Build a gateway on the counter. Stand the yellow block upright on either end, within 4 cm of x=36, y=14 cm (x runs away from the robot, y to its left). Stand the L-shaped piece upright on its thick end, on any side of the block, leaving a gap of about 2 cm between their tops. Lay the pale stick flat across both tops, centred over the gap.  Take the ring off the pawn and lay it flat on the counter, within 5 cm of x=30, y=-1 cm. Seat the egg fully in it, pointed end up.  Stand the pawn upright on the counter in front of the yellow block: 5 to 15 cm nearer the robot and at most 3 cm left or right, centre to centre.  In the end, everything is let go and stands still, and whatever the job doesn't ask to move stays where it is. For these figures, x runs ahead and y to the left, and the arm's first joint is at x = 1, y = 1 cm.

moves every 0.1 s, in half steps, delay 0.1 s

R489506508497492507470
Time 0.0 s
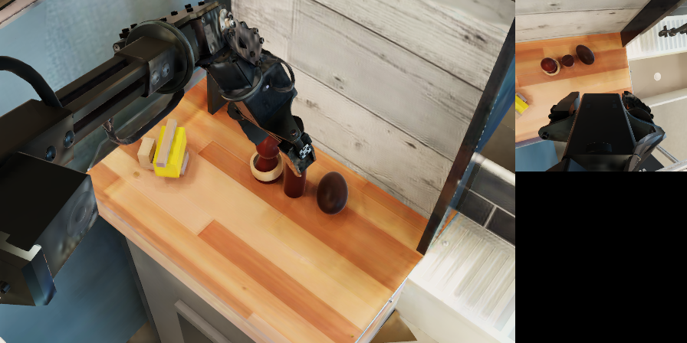C554 R505622341539592505438522575056

R477508517494480511470
R461518528493474514483
R451526539491470514500
R456522534492476512500
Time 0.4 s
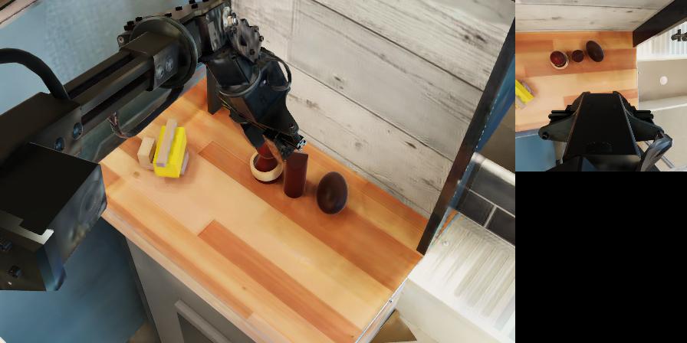C554 R502624344532594506428520567027

R452526534494476509500
R447530539494472509500
R444530538492472510500
R443532540492472510500
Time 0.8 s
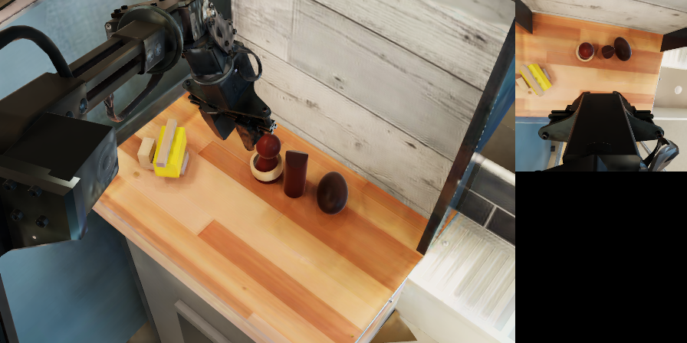C554 R494629352524597507417517553027

R443536540492472512500
R443538538492472510500
R442542536492474510500
R442542536494474511500
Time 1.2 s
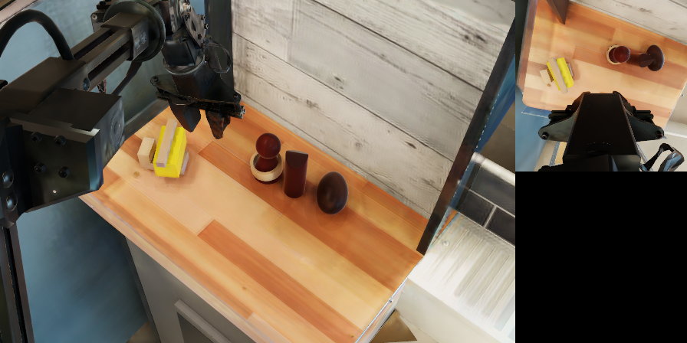C554 R484636360516599506408512537027

R449542531494476509500
R464530522495482507500
R472528514495486507500
R478528511495486507500
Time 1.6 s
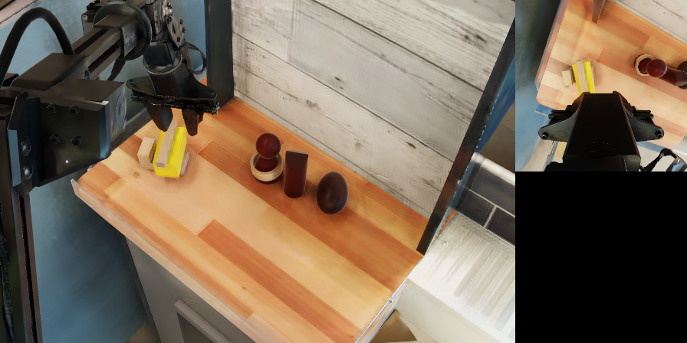C554 R476643367508600505403507524027

R481526508495488507500
R483522508495490507500
R485518505495492505500
R487514505496492503500
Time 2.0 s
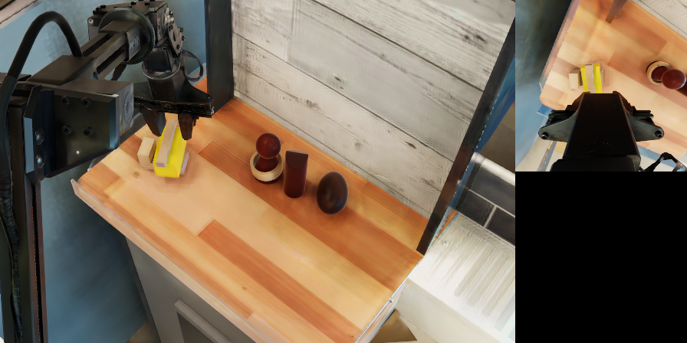C554 R474648369503600502402503518027

R486514503498492502500
R486514503499492504500
R487510505499492504500
R489508504498494502500
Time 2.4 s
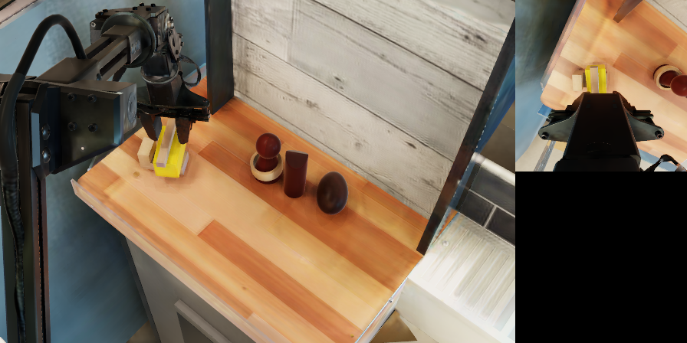C554 R472650369501600501401501515027

R490504502
R494502499
R493500497
R494498499
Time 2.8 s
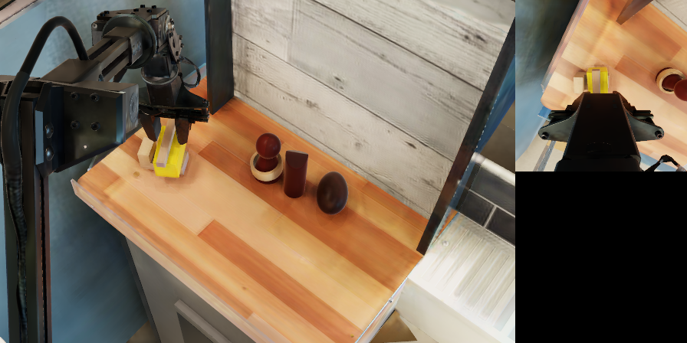C554 R472651370501600501401501514027

R494498499
R494498499
R494498499
R496498499
hold
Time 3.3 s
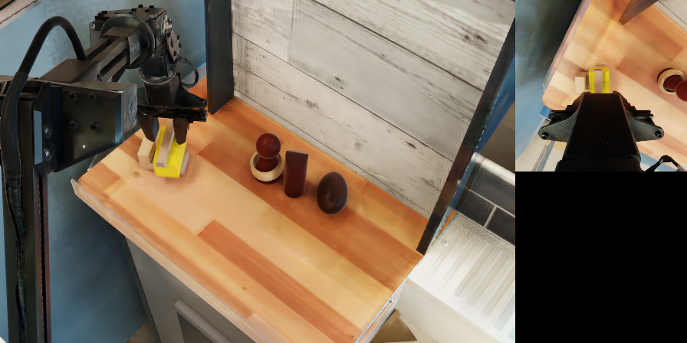C554 R471651370501600501401501513027

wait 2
R497514496498502500500
R494526493
R497530495498504500500
R496530493
R499522496
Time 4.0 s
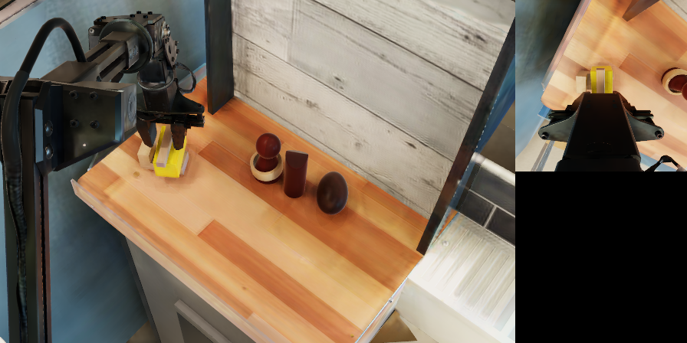C554 R470654369500600499401500513027

R500516498
R500510500500502500473
R500508500500502500473
R500508498500502500487
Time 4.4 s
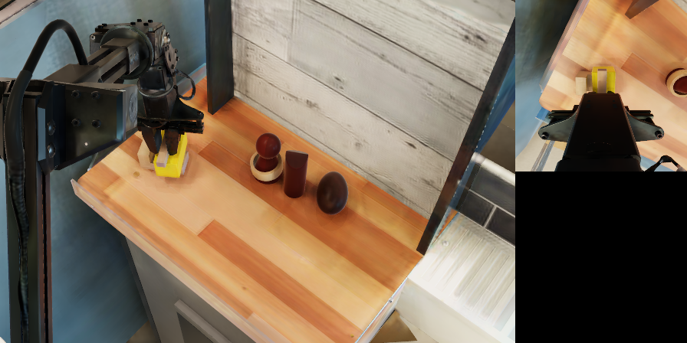C554 R470656369500600499401500512012

R502506500500502500492
R502506500500502500491
R504506499500502500491
R507492503502502498491
R511478504
R516456507504500497491
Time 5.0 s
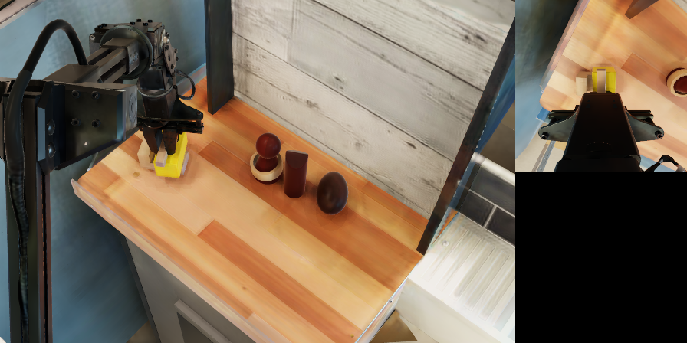C554 R470656369500600499401500513010

R518438509505500497491
R511454506
R508472509
R507486505
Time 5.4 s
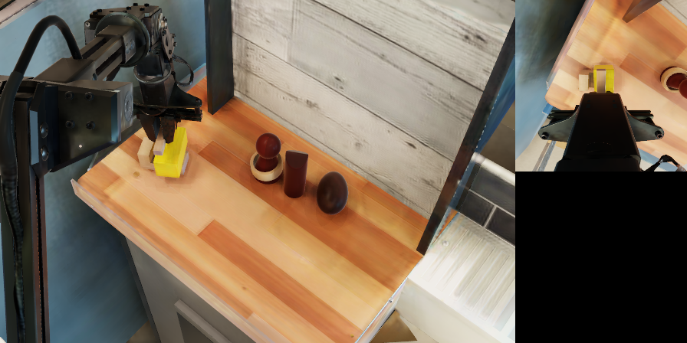C554 R470651370500600500401500513010

R508488500
R506490501
R506490501
R504492501
R504494501
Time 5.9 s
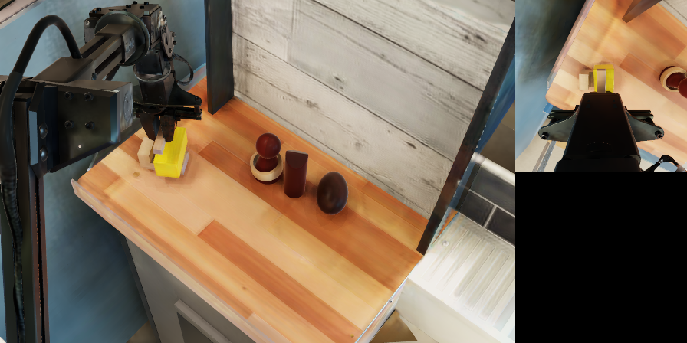C554 R470650369500600500401500513010

R504496501
hold
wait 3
R512502489500496500492
R523506481498492500492
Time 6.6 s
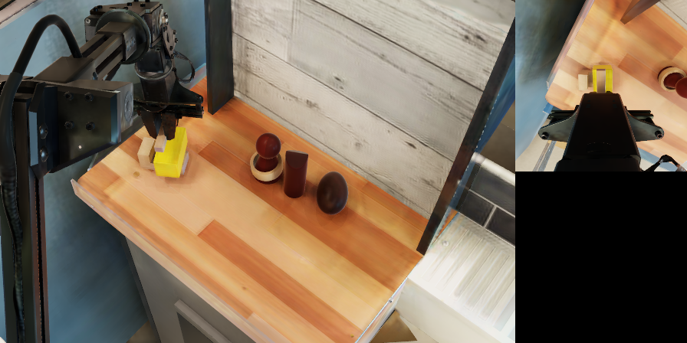C554 R471649370500600501401500512010

R539508470500482502492
R552518455498476502492
R547514460498484502492
R547510462498486502492
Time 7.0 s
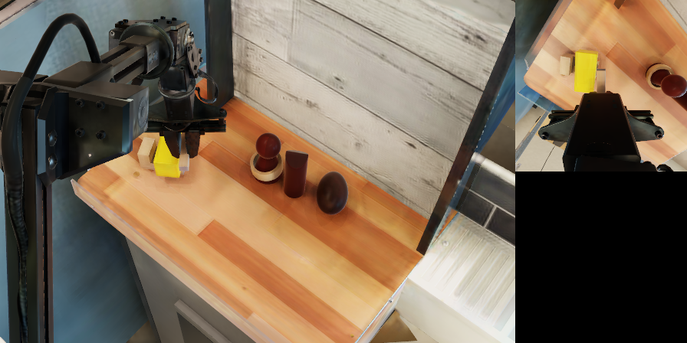C554 R478651363500600498400500498010

R553512461500482502491
R558514455500482502492
R562514453500482502491
R564512454502484502492
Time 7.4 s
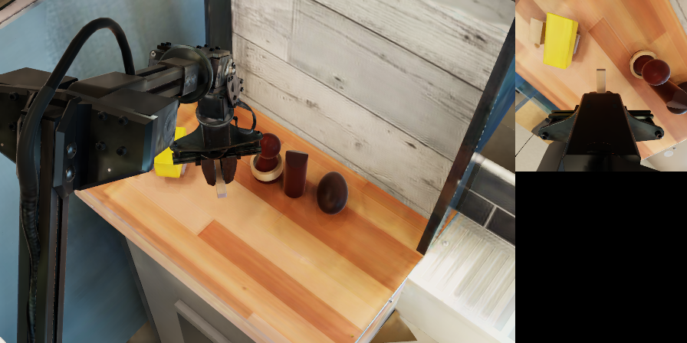C554 R490654353499600497402498479010

R563512457502484502492
R561516457502482502492
R561522457500482502492
R555524460500484502492
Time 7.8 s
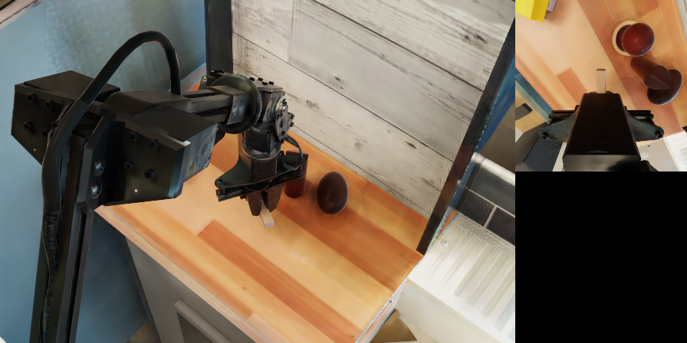C554 R500656346499600498407498464010

R549536461500478502492
R543544463500474502492
R525538472498486502492
R509536484498492502491
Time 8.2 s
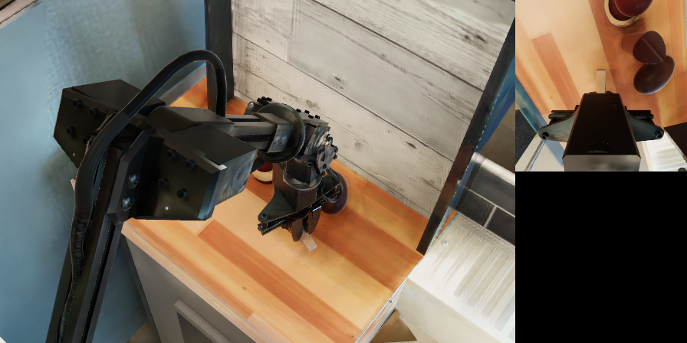C554 R510660340499600500415499448010

R501538494500488502491
R497536495498494502491
R497530495
R495520497498500502518
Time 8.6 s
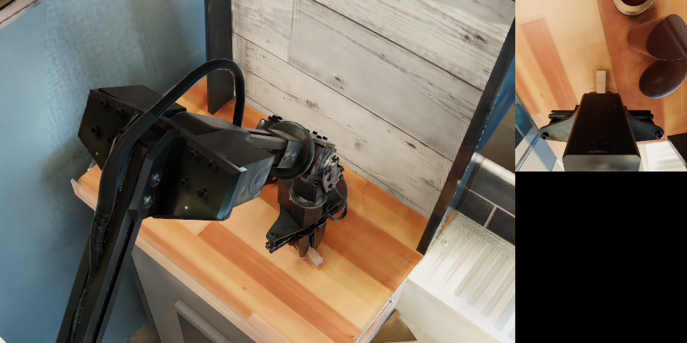C554 R511665339499600499418499443010

R495512497498500502518
R497508496500502500513
R495508497
R498506500
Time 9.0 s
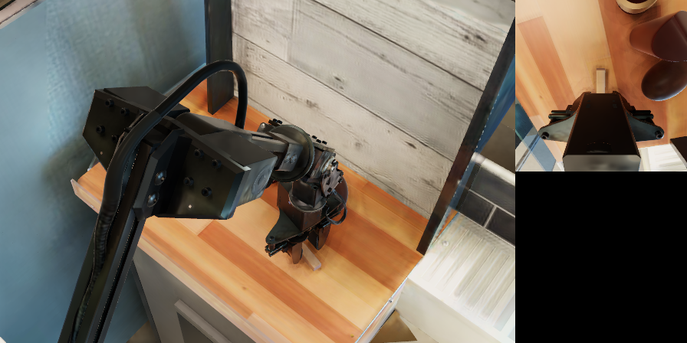C554 R511666339499600499418499443026

R498508498
R496508499
R502478502
R506452501500500498500
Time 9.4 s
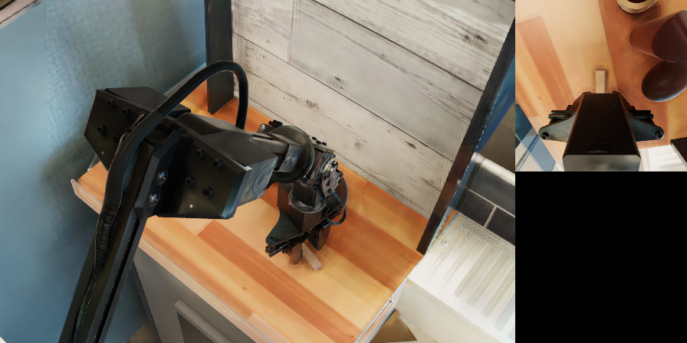C554 R511667339499600499418499443026

R507464503
R505478505
R502492502
R502494500
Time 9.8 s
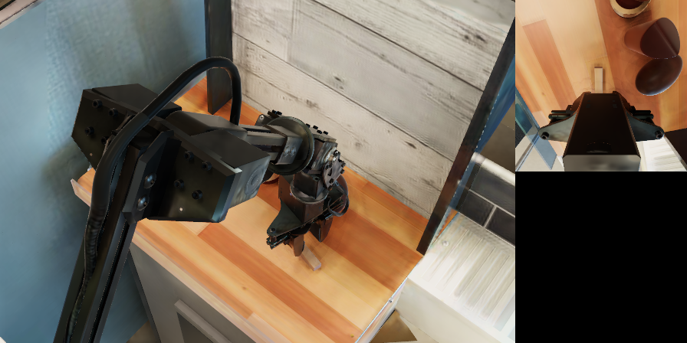C554 R512663339500600500418500443026

R502494500
R500494502
R502496500
R502496502
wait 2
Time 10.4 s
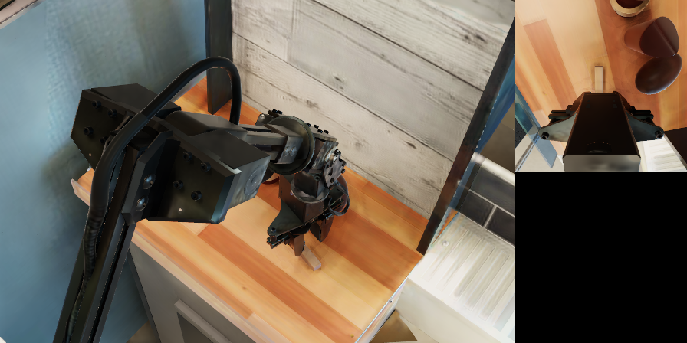C554 R512662339500600500418500443026

hold
R495486503502508500523
R487476509506516501524
R470468524510520500513
R450468537513522502500
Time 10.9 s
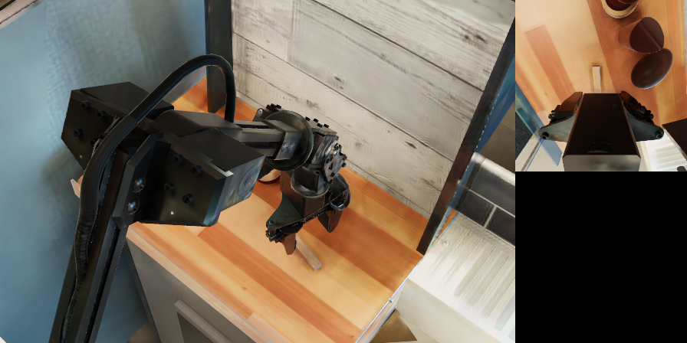C554 R511658340500600503411502454049

R446476536511516502500
R437482541508512500500
R429486543508514500500
R423486544511512502500
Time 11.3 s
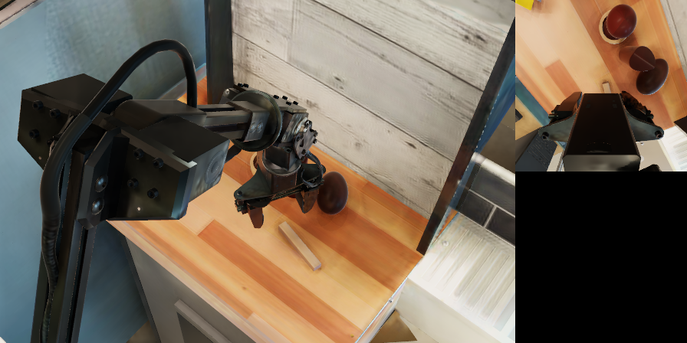C554 R501654346500600508405502469050

R442490534508504500500
R442492534506506501500
R436496536509514502500
R425494542508512500500
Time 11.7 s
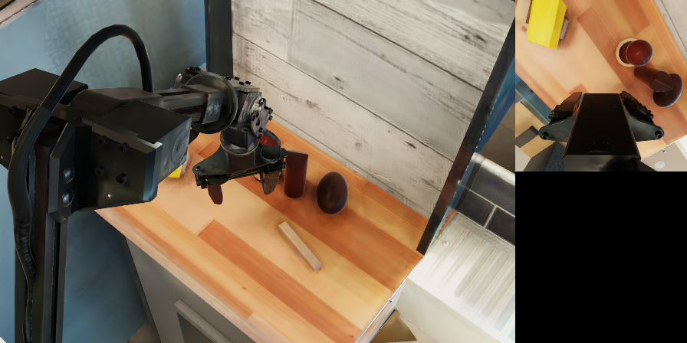C554 R491653353500599513402502480050

R443496530506506501500
R447500529508504500500
R449502531508512500500
R448504527506508501500
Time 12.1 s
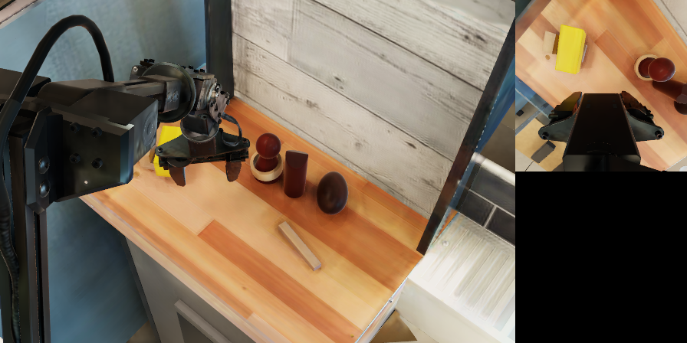C554 R482653357500599516400501491050

R452504524506506501500
R461504520504504501500
R474504513
R478508511504504499500
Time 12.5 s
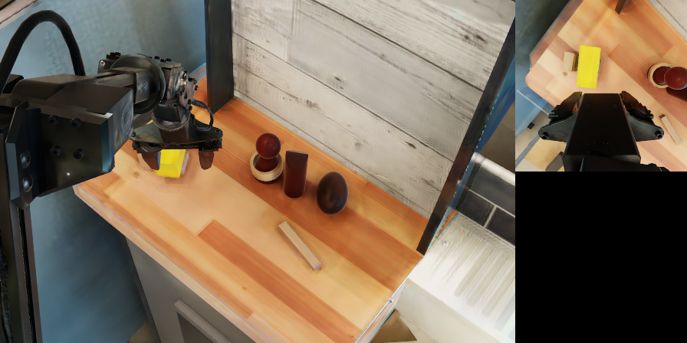C554 R475651361500598520400500498050

R480512510506510499500
R480512510504506499500
R477514509502506502500
R479514508504506501500
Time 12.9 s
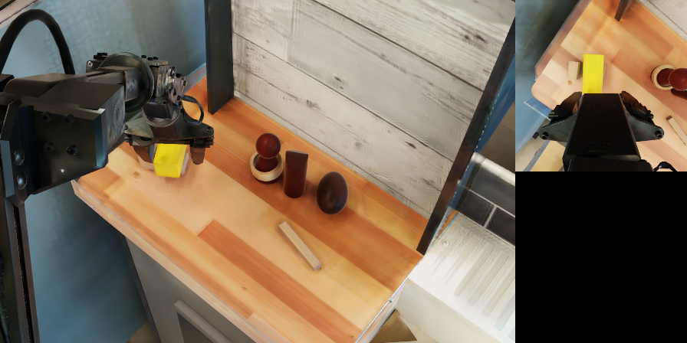C554 R473652363502597524400500508050

R477514507504506499500
R480512504
R486510501
R490508502
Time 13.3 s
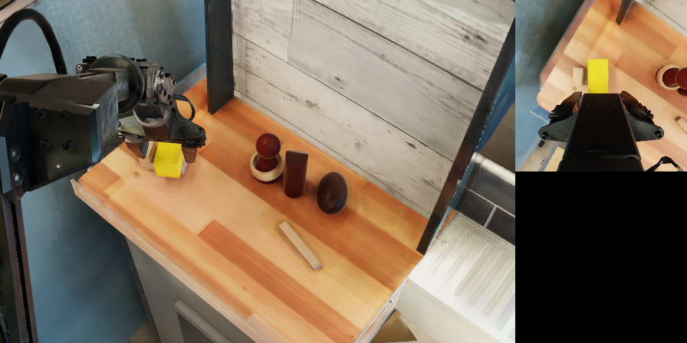C554 R471652365503596526401500512050

R492508502
R492508502
R492506502
R494504499
R496504501
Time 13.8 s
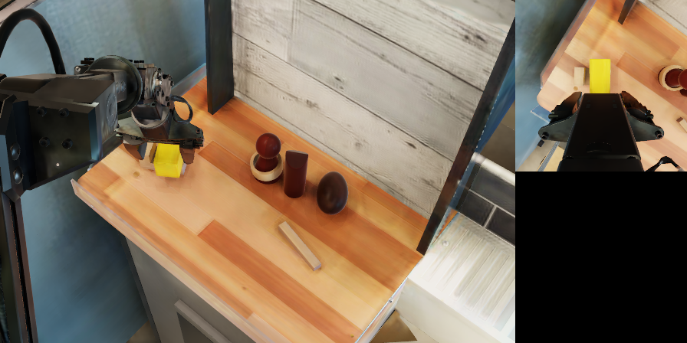C554 R471653365503596526401500511050

hold
hold
hold
hold
